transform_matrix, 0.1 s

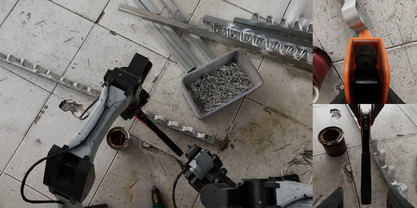R 140 -46 169, 67 52 -53, 62 -79 1, 47. L 313 84 95, -6 -3 -100, 61 -79 -1, 30. Camera 109 42 1049, 21 -3 -98, -15 -99 0
right matrix: 0.410 0.619 0.670 0.140 0.336 -0.785 0.520 -0.046 0.848 0.012 -0.530 0.169; gripper: 0.047
left matrix: 0.788 0.613 -0.059 0.313 0.612 -0.790 -0.030 0.084 -0.065 -0.012 -0.998 0.095; gripper: 0.030

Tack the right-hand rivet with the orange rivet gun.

right matrix: 0.408 0.620 0.669 0.155 0.338 -0.784 0.520 -0.034 0.848 0.014 -0.530 0.142; gripper: 0.046
left gripper: 0.000
